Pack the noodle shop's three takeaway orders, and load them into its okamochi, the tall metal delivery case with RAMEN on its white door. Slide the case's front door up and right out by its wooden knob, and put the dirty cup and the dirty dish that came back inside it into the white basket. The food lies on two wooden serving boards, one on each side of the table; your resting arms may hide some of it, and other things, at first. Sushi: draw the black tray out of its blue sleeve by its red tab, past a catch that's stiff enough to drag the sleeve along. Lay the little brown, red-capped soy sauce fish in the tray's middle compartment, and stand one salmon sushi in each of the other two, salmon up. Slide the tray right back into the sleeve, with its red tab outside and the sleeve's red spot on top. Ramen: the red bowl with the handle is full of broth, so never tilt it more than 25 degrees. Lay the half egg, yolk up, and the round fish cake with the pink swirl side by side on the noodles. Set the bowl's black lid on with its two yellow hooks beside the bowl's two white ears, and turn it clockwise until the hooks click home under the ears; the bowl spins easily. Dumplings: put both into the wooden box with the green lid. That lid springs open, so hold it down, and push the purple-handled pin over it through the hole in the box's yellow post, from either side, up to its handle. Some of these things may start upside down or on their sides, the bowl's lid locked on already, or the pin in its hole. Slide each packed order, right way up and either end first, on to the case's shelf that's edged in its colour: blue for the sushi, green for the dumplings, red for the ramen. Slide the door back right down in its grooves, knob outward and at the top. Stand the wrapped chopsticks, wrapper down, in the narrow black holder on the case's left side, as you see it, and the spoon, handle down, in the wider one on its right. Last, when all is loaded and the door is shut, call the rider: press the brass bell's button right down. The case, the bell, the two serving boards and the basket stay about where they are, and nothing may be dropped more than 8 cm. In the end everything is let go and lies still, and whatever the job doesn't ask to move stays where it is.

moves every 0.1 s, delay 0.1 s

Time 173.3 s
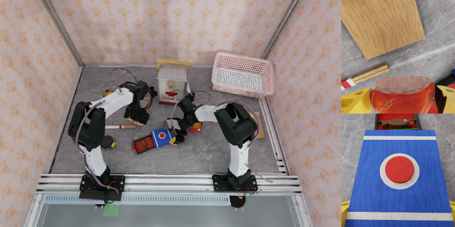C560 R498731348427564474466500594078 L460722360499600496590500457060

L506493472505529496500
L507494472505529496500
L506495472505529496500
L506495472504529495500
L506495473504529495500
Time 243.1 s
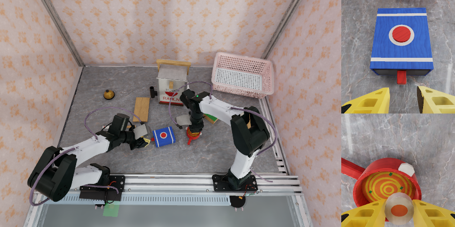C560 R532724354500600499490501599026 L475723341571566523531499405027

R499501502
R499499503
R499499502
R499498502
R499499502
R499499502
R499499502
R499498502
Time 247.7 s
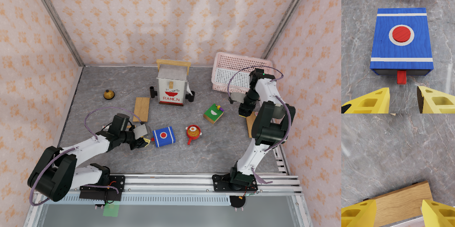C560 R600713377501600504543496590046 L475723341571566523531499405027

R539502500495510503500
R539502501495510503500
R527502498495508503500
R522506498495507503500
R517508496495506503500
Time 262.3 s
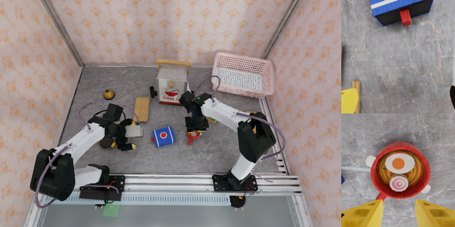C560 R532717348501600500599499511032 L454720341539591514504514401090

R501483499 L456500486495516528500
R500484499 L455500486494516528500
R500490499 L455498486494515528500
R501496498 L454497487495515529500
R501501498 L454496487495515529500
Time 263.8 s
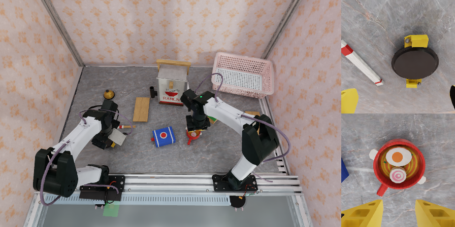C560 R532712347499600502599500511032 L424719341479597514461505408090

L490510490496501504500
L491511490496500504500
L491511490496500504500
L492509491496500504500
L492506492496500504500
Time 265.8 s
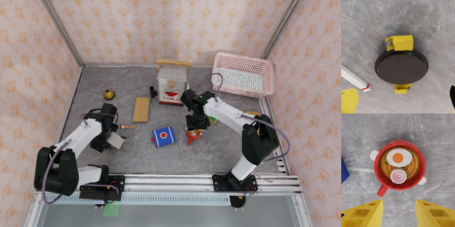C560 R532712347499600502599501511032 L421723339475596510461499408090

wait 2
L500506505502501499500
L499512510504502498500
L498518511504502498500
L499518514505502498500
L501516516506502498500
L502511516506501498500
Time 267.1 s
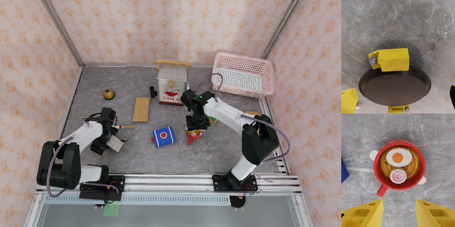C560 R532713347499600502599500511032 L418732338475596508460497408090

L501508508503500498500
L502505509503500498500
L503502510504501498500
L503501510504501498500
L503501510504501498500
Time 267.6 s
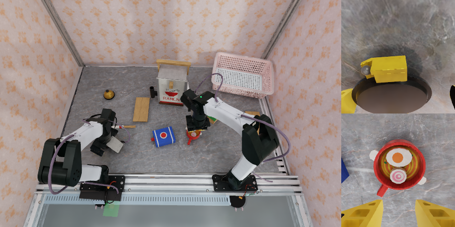C560 R532713347499600502599500511032 L418734337475596507460496408090

L503501510504500498500
L503501509504500498500
L503501506503500498500
L502500503
hold
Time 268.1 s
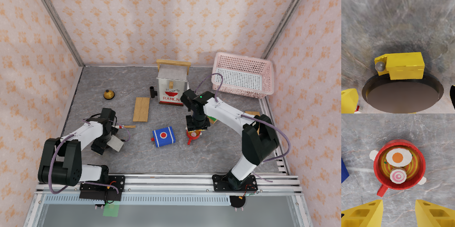C560 R532713347499600502599500511032 L418734340476596511460500408090

hold
hold
hold
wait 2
L500500500500500501493
L500500500500500500493
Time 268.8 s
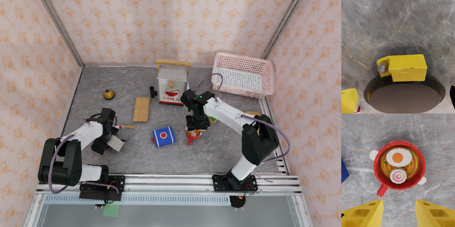C560 R532713347499600502599500511032 L418734340476597510460500408088

L500500500500500500486
L500500500500500500486
L500500500500500500486
L500500500500500500486
L500500500500500500486
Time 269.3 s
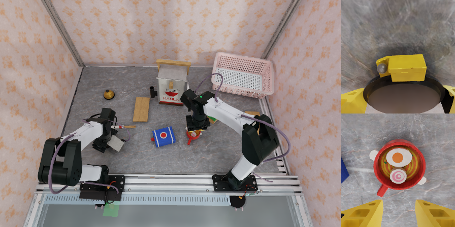C560 R532713347499600502599500511032 L418734340476597510460500408070

L500500500500500501486
L500500500500500500493
L500500500500500500493
R494499502501499506529 L500494495498500500493
R488498503503498512529 L499488490496500501490
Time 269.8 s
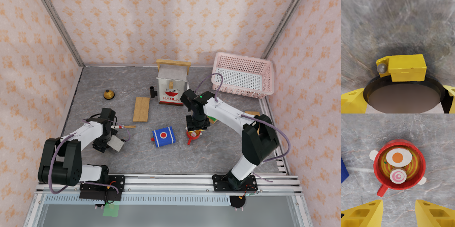C560 R532713347499600502599501511046 L418734340476597510460500408070

R485495502505496520516 L501478490496500500490
R483488502508495526500 L503468492496500499490
R484480504511495530500 L517465499497501491490
R482476506512495531500 L530467500497503484490
R483480506510496525500 L529478497496503484490
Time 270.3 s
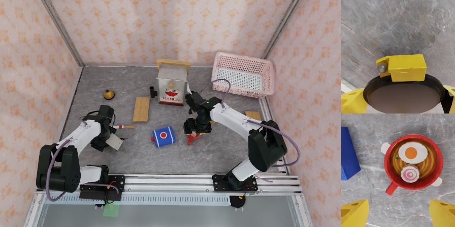C560 R530714344476597504596523514061 L421726340482598510460502409070

R482481506510495525500 L535480495495504482490
R482480505511495526500 L541479496495504479490
R486480505510496522500 L535480498497504482490
R485477506512495524500 L538479499497504480490
R483475507513495527500 L541478498496504478490
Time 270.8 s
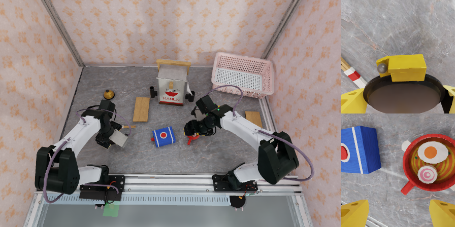C560 R527712343455589508588543519061 L432721340503600507455508411070

R486479506511495523500 L536480498497503482490
R485475506512495524500 L539478500497504480490
R483472507514494527500 L543478498495504478490
R486475506513495523500 L536480499496503481490
R486473506514495525500 L539479500496503479490
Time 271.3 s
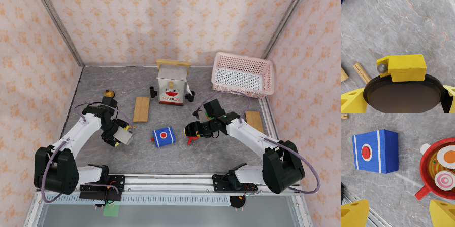C560 R525712341436576511576561522061 L445715340525597506452518414070

R484470506515495527500 L543478500495504477490
R487472506513496523500 L537479502496503481490
R487468506514495525500 L541478504496503478490
R486465508516495529500 L545478504497504476490
R489469506514496524500 L538481505498503479490
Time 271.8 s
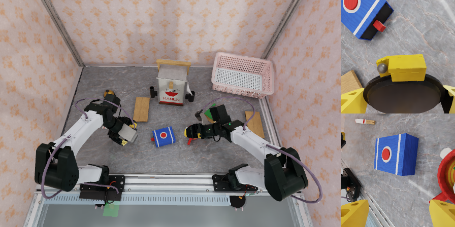C560 R523710341420559514560574530061 L457711340545589499452523415070

R489466505515496526500 L543480509499503477490
R487459506518495528500 L547479511500504474490
R489456505520495531500 L555480512500505471490
R490451504522495532500 L557480512500506468490
R488456502521495533500 L557481511499506467490
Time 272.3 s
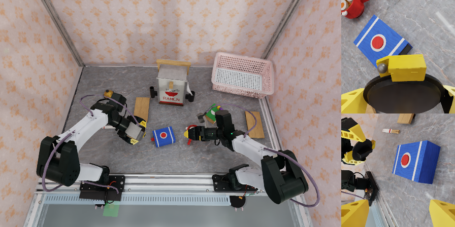C560 R521707339408534517538585537061 L471708341566575494454534418070

R486465499519495533500 L557484508498506467490
R481481498511495523500 L557483507497507467490
R477486497508495517500 L555481507498507468490
R479482497509496512500 L541480508499505474490
R487473502512498510500 L536481505499505476490
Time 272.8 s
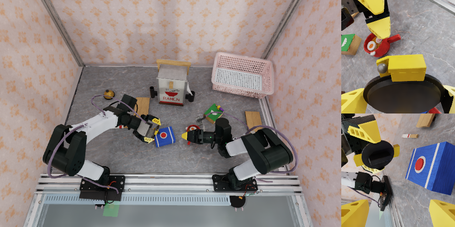C560 R515711337402517512521591535061 L489707342585551487461544419070

R494470507514501509500 L533482503499506478490
R497477507511502507500 L532486500498507480490
R498481506509501505500 L528487500498506482490
R498485505507501504500 L522489499498505486490
R498486504507501504500 L517491498498505489490
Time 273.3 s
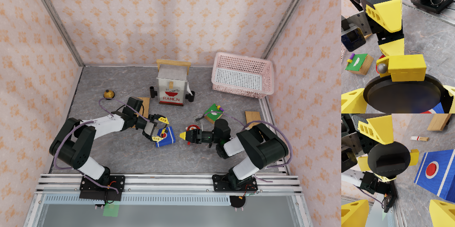C560 R514707338402512513517590541061 L498706343592535483467549419070

R498487504507501503500 L514494496498505491490
R499489503505501502500 L512497495497505492490
R499493502503500501500 L511499493497505493490
R499494501 L511499494497505494490
R499495501 L510497495497504494490
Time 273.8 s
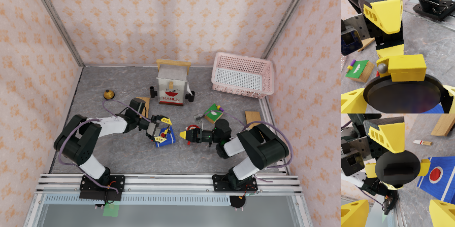C560 R514705338401509514515588545061 L501707342593531481467549419070

R499496501 L508496496498504495490
R499497501 L506495496498504495490
L506494496499504496490
L505495496499503496490
L505495496499503496490
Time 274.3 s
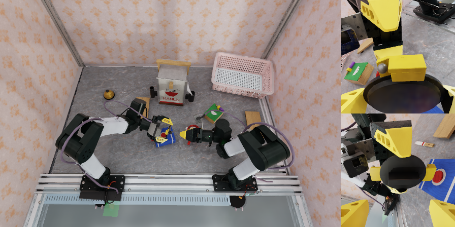C560 R513704338401508514514587546061 L502707342594529479467548419070

L504496497499503497490
R500502500 L502498498
R500503500 L501499499
R500502500 L501498500
R500502500 L501498501
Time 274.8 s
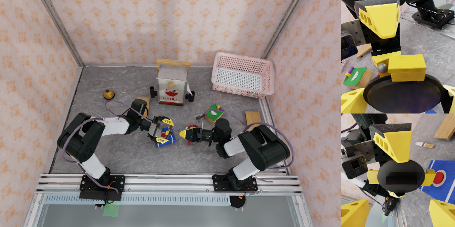C560 R513703339401508514514587546061 L503706341594526477467548419070

R500502500
hold
hold
hold
hold
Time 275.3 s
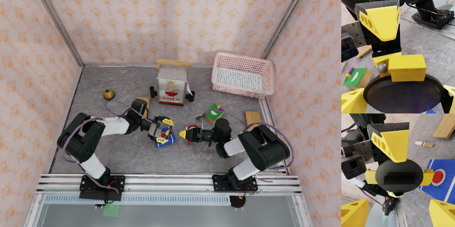C560 R513704339401509514514588546061 L503706340594526476467548419070

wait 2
R495500502500502501500
R490499505500504501500
R484500505500503502500
R483500506500503502500
R488499506501503502500
R490496506501503502500
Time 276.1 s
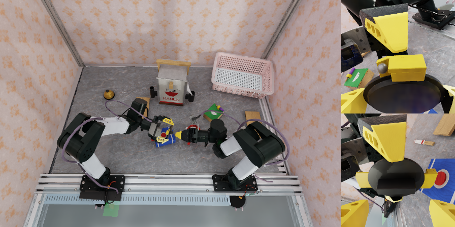C560 R508706338402510514516588544061 L503705341594525477467549419070

R491496506502503503500
R490497505501502502500
R493498504
R494497503
R493498503500501502500
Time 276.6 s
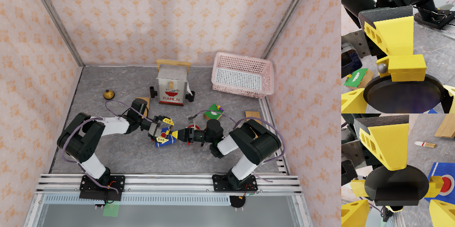C560 R505705339402510515516588545061 L503705341594526477467548419070

R492499502
R493499502
R496497502
R498497502
R499496503
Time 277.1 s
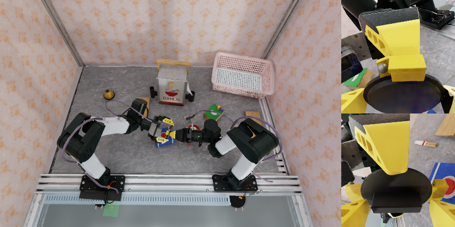C560 R502706339402511515516588544061 L503706341594526476466548419070

R499496503
R499497502
R499497502
R499497502
R500497501
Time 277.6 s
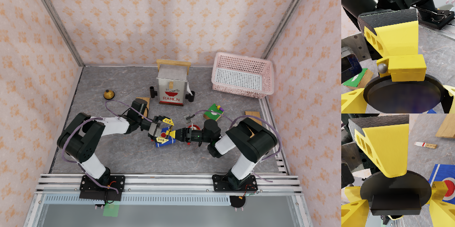C560 R502706340402510515515588544061 L503706341594526476466548419070

R500497500
hold
hold
hold
hold
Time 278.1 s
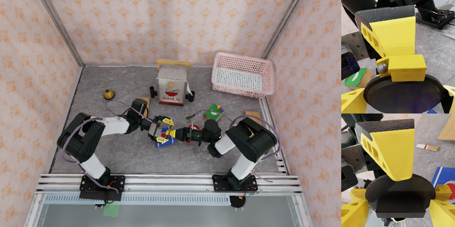C560 R502705340402508516514588545061 L503706341594526477467548419070

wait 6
R500502500500499500493
R500502500500499500493
R500501500500499500486
R500499500501499500486
R500498501501500500486
R500499500500500500486
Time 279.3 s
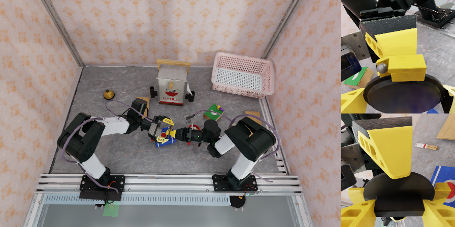C560 R502706340402509516515588544044 L503706341594526477467548419070

R500499500500500500493
R500499500500500500493
R500499500500500500493
hold
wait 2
L500499499500500499516
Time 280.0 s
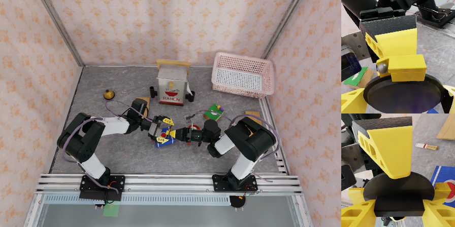C560 R502706340402509516515588544043 L503706341594526477467548419070

L500499499500500500516
L500500499500500500512
hold
hold
hold
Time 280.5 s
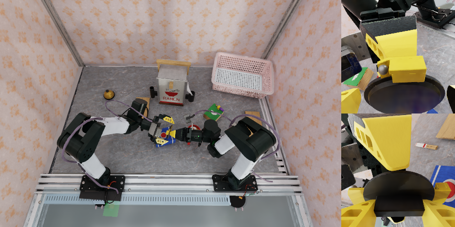C560 R502706340402509516515588544043 L503706341594526477467548419085

L492500498499501500500
L484501496499502501500
L475498498
L468493502
L469489508500499500500
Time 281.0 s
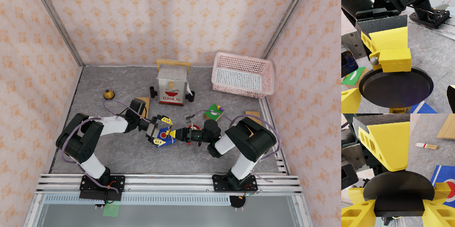C560 R502706340402509515515589544043 L498705341593527476466548420085

L472488509500499499500
R505513498496499493490 L482493503
R510527495491498486490 L489496498
R516528495489497479490 L495499494497501500500
R520526495487497475490 L496499496497500501500
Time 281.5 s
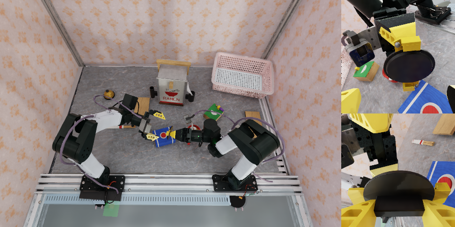C560 R503708339403517515522589540043 L492703345594526478467551421085

R522519497487497472490 L496499497
R523520495486496470490 L496499498
R525525493484497468490 L497498499
R527529492484498467490 L498498500
R529528491484498468490 L499498500
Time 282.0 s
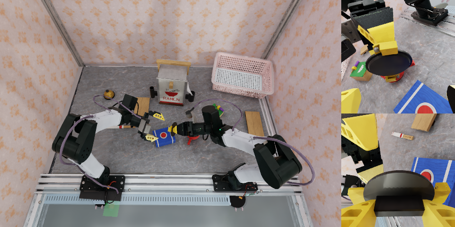C560 R508706343411545511546582535043 L491703344594526477467549419085

R529524493485498469490 L499498501
R529521494486499469490 L505494508500494498493
R529522494485499469490 L512490515500488497493
R529524492484499468490 L515491512498481496486
R530524491484498468490 L517494509495475497486
